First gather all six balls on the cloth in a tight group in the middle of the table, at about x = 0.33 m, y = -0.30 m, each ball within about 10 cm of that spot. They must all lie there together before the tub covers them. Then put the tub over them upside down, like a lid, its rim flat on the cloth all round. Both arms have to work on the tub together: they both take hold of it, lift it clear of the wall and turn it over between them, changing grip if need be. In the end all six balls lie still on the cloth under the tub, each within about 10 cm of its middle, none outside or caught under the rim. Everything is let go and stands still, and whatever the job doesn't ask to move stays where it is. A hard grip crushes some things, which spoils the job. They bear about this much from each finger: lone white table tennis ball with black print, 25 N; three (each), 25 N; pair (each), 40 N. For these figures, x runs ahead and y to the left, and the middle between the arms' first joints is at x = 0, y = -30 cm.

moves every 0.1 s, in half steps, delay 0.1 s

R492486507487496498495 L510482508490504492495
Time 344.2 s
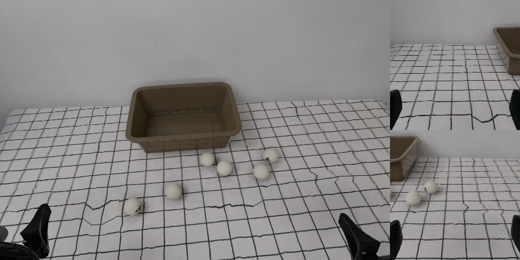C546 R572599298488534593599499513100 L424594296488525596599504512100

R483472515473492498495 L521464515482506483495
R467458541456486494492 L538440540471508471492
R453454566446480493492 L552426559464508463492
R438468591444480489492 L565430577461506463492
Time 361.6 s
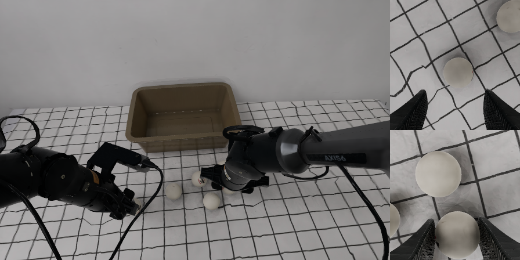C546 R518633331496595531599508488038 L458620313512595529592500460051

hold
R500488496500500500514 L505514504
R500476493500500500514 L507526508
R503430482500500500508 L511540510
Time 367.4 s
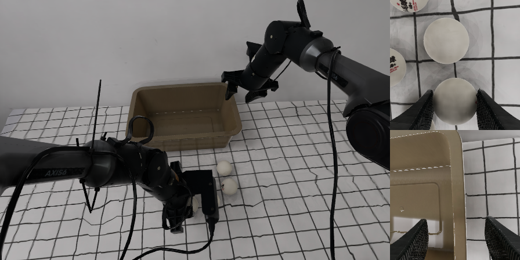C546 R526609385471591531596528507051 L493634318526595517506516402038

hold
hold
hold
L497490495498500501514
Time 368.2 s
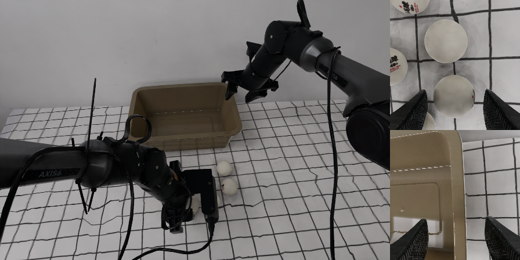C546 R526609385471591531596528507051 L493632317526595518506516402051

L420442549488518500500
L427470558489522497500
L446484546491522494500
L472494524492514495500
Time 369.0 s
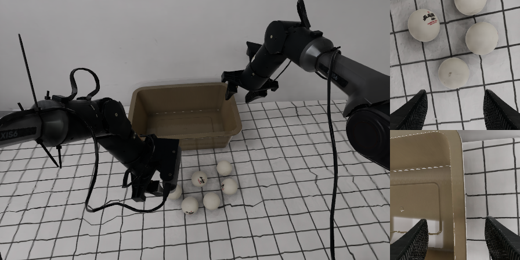C546 R526609385471591531596528507051 L479621326530595508493510401051

L501494502
L499496503
hold
hold
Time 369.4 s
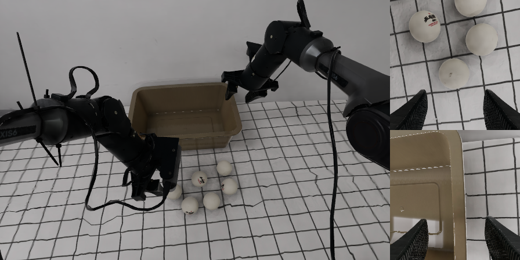C546 R526609385471591531596528507051 L479621326530595507493510401051

hold
hold
L507518500
L514534501
L521550504
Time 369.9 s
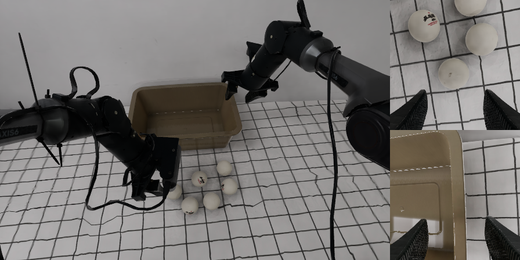C546 R526609385471591531596528507051 L479622326531595506494509401051

L523560503
L519556500
L515550498
L511536498
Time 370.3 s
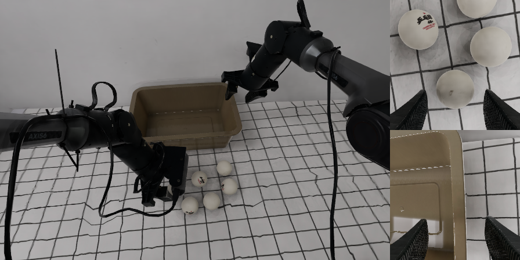C546 R526609385471591531596528507051 L483630327531595506494509401051

L507528496
L504518495
L503512493
L501508495
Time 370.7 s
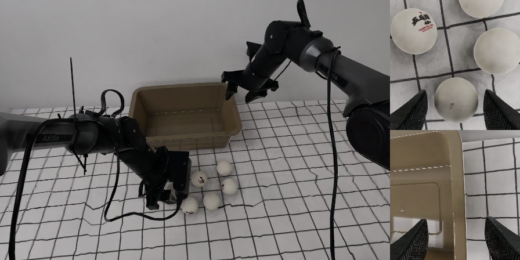C546 R526609385471591531596528507051 L484633327531595507494509401051

L500508493
L500506493
L500506493
L500506496
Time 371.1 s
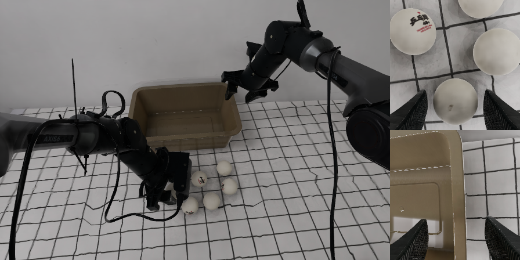C546 R526609385471591531596528507051 L484634327531595507494509401051

hold
hold
hold
hold
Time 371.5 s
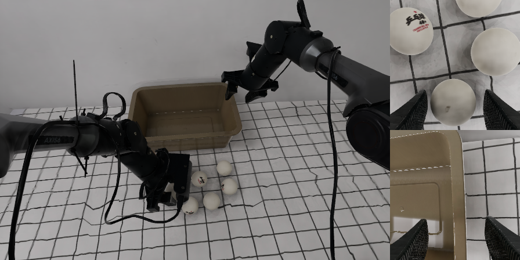C546 R526609385471591531596528507051 L484634327530595507494509401051

L499500498498500501495
L499500498498500501495
L502500499500500500492
L500498500501500502492
L500498500501500502492
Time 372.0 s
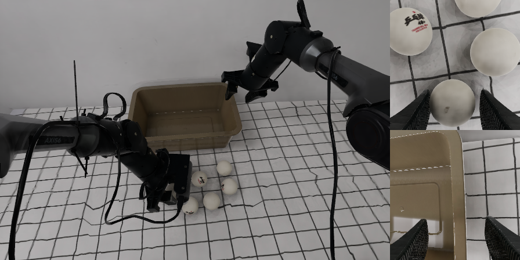C546 R526609385471591531596528507051 L484635326530595507493509401042

L498500501500500500493
L498500501500500500495
hold
L499478503
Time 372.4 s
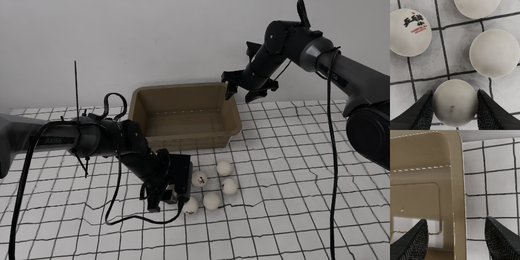C546 R526609385471591531596528507051 L484635326530595507494509401038

L499456503500504500506
L509454511501526502500
L520460521502546499500
L519492519502546499500
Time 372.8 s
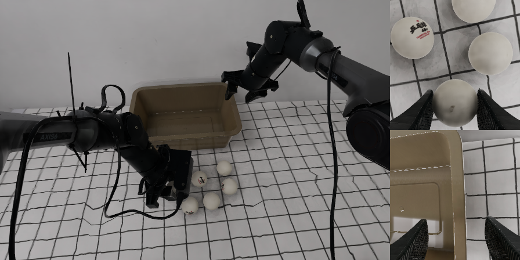C546 R526609385471591531596528507051 L485630327530595505487509401038

L513524513500538500500
L503534505498522501500
L502530503497510499500
L503514505
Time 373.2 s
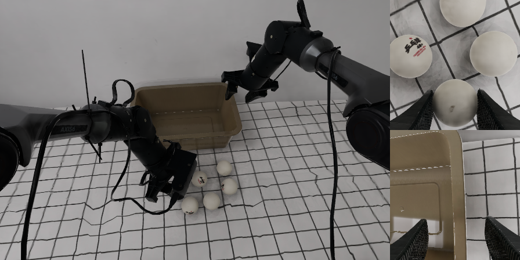C546 R526609385471591531596528507051 L487633329529596498467509406038

L504502507
L503498510
L503498510
L502498508
L502498508
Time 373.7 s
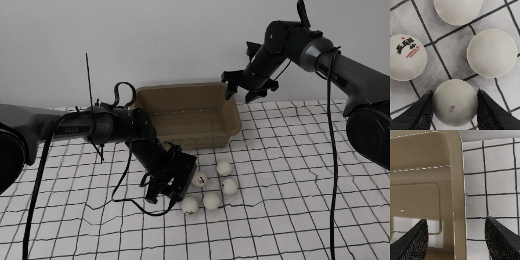C546 R526609385471591531596528507051 L487635328529596497466508406038

L502498508
L501498506
hold
hold
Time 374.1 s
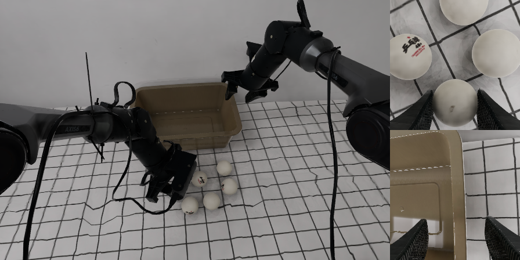C546 R526609385471591531596528507051 L487635329531595498467508406038

hold
hold
L498486501502500499514
L494474501502500499514
L476426507502492499508
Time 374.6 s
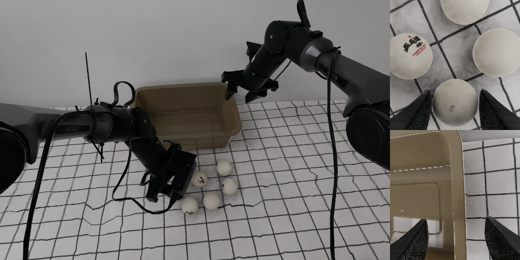C546 R526609385471591531596528507051 L487634330531595498467509406047

L459384513500486500500
L442374528497462499500
L435386539496440500500
L433410543493426497500
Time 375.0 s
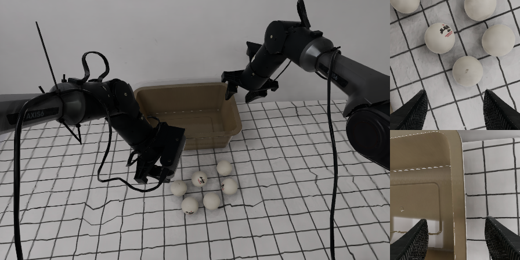C546 R526609385471591531596528507051 L482620333533594502475511404051

L435422544493422497500
L437430543494422494500
L437432543495420491500
L441440550494420490500
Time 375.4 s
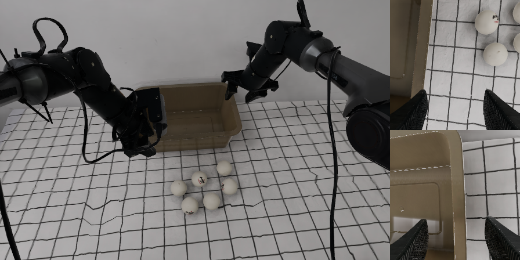C546 R526609385471591531596528507051 L471605343532594515524508403051

L443446556493420488500
L447456567492422486500
L449470575491422485500
L454492586487422482500
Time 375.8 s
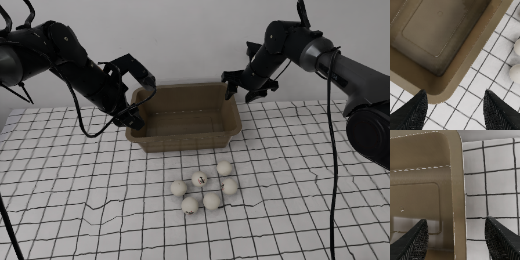C546 R526609385471591531596528507051 L462596353530592527564501423051

L457506596485422483500
L460524604484424482500
L460538608483424480500
L458550605484424477500
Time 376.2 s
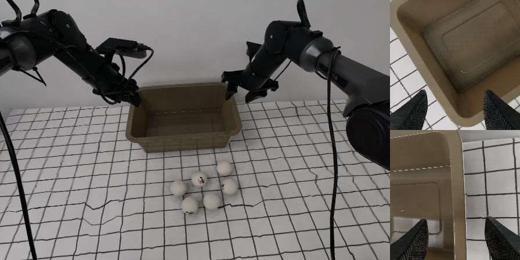C546 R526609385471591531596528507051 L457597368527591532588490453051

L456556601484422477500
L463548578487436482500
L469538556490450487500
L482520528494472494500
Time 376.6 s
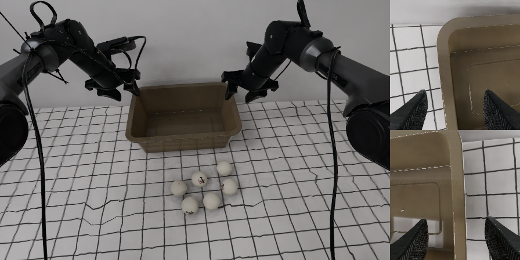C546 R526609385471591531596528507051 L451607386524590536597475498051

L488506512497488499500
L494498501
L495496499
L493498497
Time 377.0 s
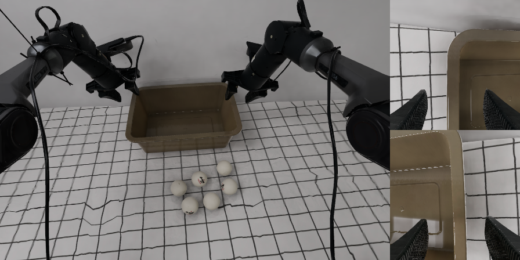C546 R526609385471591531596528507051 L450609389524590536596472506051

L493498497
L495496499
L497496499
L499496498
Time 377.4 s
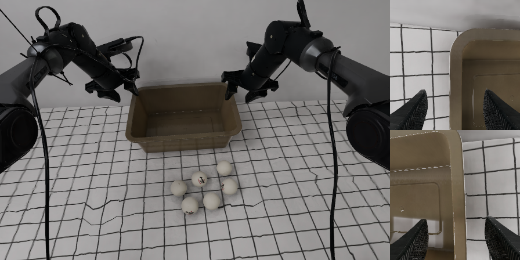C546 R526609385471591531596528507051 L449609389523591536596474506051

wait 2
R498516504 L505514504
R494534506 L510530505
R488548512 L514546512
R485564514 L518560517
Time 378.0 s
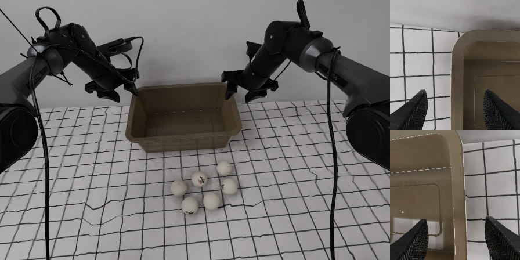C546 R526609386471590532596528507051 L449610389522591536596474507051

R487566513 L518562517
R486556511 L519554516
R488540512 L517536516
R491526512 L515522514
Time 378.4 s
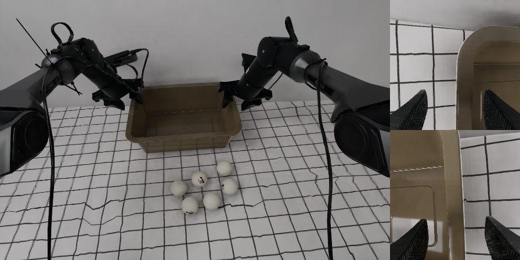C546 R524618387472591530596528506051 L450619391522591535596474508051

R495516510 L513512511
R495512508 L510508508
R496510505 L509506506
R496510505 L509504506
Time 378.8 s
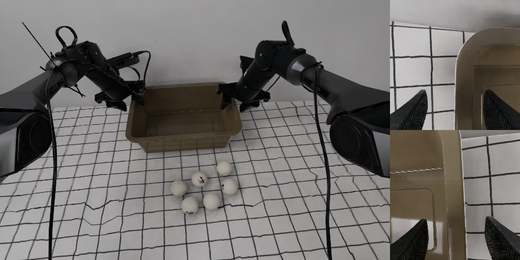C546 R524620388472591531596528507051 L451621392522591535596474507051

R498510504 L509504506
R498510504 L509506504
R498508504 L507506503
R498506501 L505504501
L503504498
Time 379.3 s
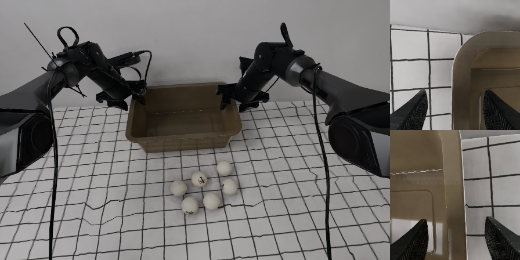C546 R524621388472591531596528506051 L451621393522591536596474507051

hold
hold
hold
hold
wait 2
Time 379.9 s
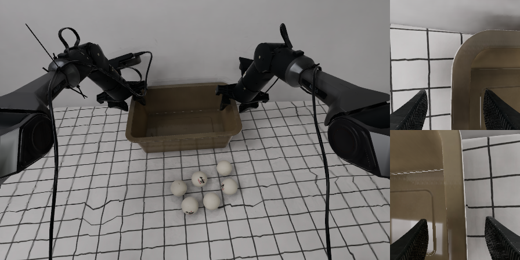C546 R523621388472591531596528507051 L451622393522591536596474507051

hold
hold
hold
R497498499500500500460 L505496501500500500460
R495498499500498500460 L510494501500500500460
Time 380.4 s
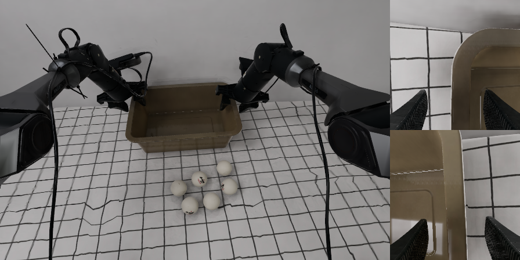C546 R523621388472591531596528507044 L452622392522591536596474507044

R497498499500500500464 L508496502500500500464
R497498499500500500483 L504496502500500500484
R497498499500500500488 L502496503500498500488
R499498498500500500488 L502496503500498500488
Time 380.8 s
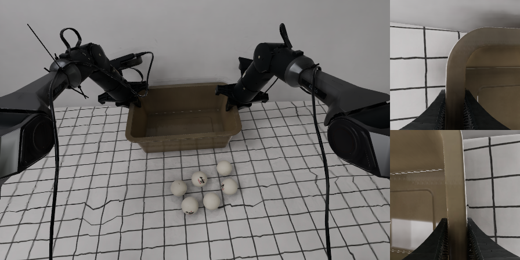C546 R523621388471591531596528507013 L452622392522591536596474507013

R500480496500500500488 L503476498502500499488
R499460491 L503456493
R506422480505500501490 L510416485507500500490
R513388471513500502490 L514378477514500501490
R533388461529504501490 L536372471531504500490
R549406454542506503490 L554384470543506502490
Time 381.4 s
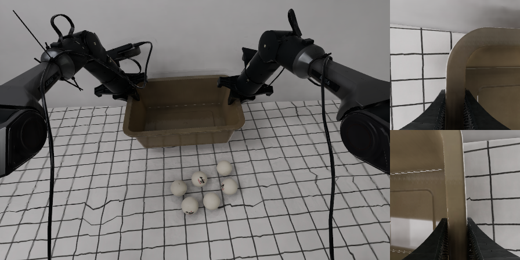C546 R525610385471589534596528507013 L454611389522590538596474505013

R556430457550508502490 L562406474551506504490
R556440466555508502490 L565416480555506502490
R546436475555506502490 L552412485557504501490
R534428482557504501490 L540406485559502502490
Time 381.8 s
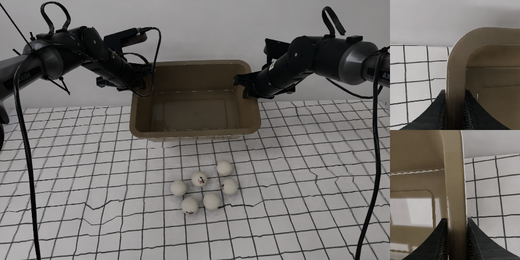C546 R532600378472580553596528510013 L462598385522580556597475497013

R523420488558502503490 L529398487559500502490
R517416490557500505490 L524394486560498503490
R508416490557498505490 L517392485559500502490
R505414490557498505490 L514392485560502499490
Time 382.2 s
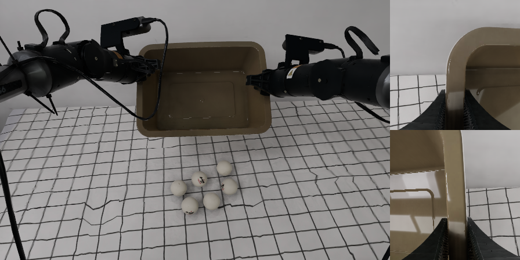C546 R538588375472558577596524517013 L467583381521558579597479489013

R501410490558500503490 L510392485560504499490
R501406490558504500490 L507388481560506499490
R501402490558504500490 L505384478560504499490
R500402488558504500490 L506384475560502499490
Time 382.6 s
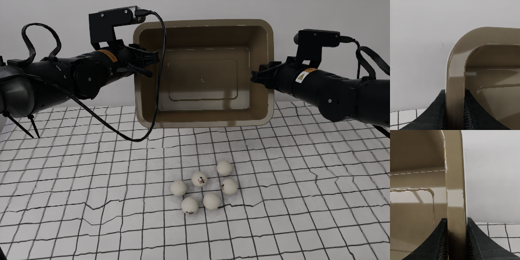C546 R538576374472533590595519523013 L468569379522533592597484482013

R503404489558502503490 L508388472559502502490
R503406486558502503490 L508390467559502502490
R502406485558502503490 L509392464559502502490
R503406482559502502490 L508394460559502502490
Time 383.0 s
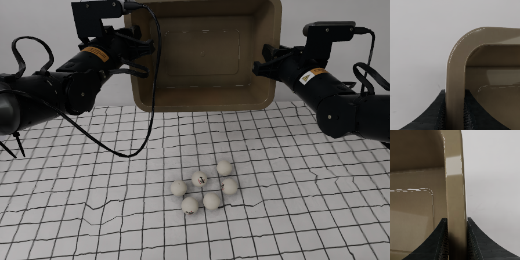C546 R538563372473505596596512527013 L468554375523505597597491478013

R503406482559500502490 L509396457561502500490
R502410480558500503490 L506400456559500502490
R501426483548500502490 L508418463549500501490
R502442485538500501490 L508434467540502501490
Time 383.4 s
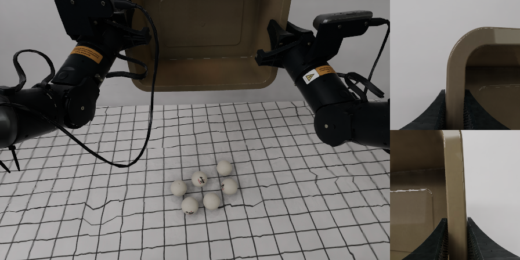C546 R538549370473476593596504529013 L468540371522476594597498477013

R501464490523500500490 L508456479526502501490
R500478493514500501490 L508472486514502501490
R499488498507500500490 L506482491509502499490
R499492498 L508486493507502500490
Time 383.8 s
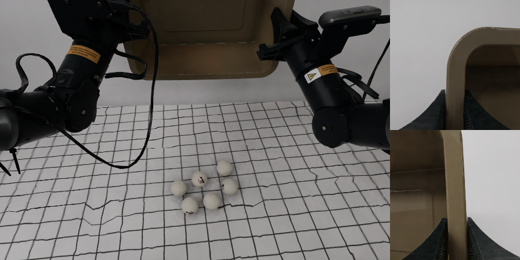C546 R538544369473466590596501529013 L468535368522466591597501477013

R499490498 L508486493507502500490
R499490498 L508486493507502500490
R499492498 L506488494505502501490
R500496500 L504492495
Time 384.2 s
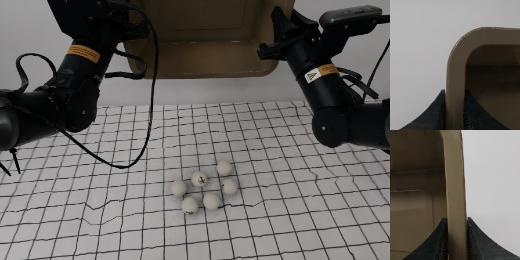C546 R538544369473464589596501529013 L468534368522464591597502477013

L505494497
L503496498
L503496498
L503498498
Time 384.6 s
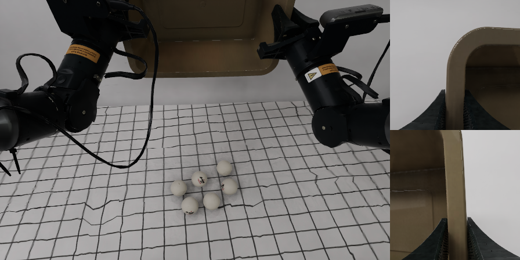C546 R538543369473463589596500529013 L468533368522463590597502477013

L503498498
L503498498
L503498498
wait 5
R498500501500500500538
R500502500500500500538
R500502500500500500528
R500506500497500499508 L483498506500496496490
R500506500 L476498507499494494490
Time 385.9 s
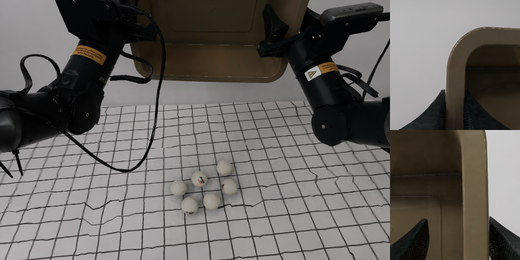C546 R538542369473463589596500529050 L473533366527464589596505472013

R500506500 L478498506499494494490
R500506500 L483498506499496494490
R504510488 L489498504
R507512477 L494498501
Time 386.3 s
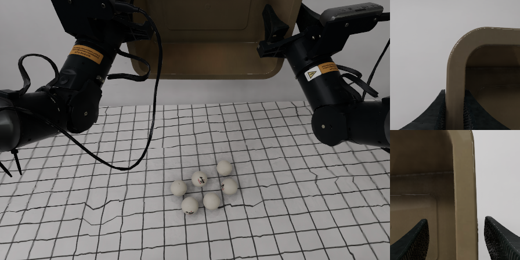C546 R538543369473463589596500529050 L470533367525464590597503475013

R512520462485504479500 L498502501
R517520450475508459500 L500508500
R518518438470508443500 L500512500
R517520431469506437500 L500516500
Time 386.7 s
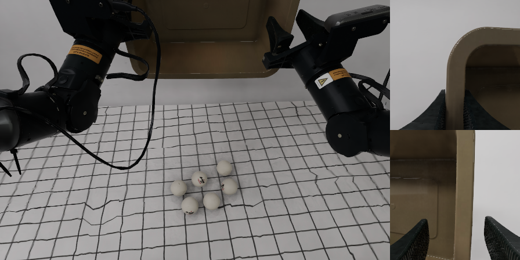C546 R539545364471472592596494528050 L470533367524464590597502475013

R508492439474502434500 L500520500
R498464450480496432500 L501526502
R491440466486492431500 L502528503
R486424476491490431500 L502530503
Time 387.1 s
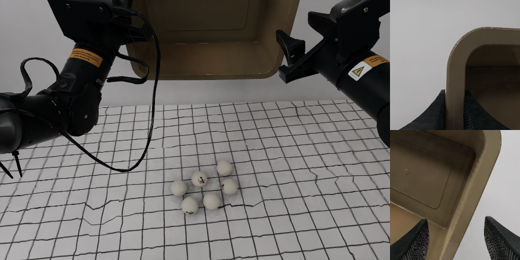C546 R540543353466500594586461532050 L470535367524463590597502475013

R483422484493486430500 L501530502
R483422487491484431500 L503528501
R476428496491476431500 L503528501
R466438506486472431500 L503526501
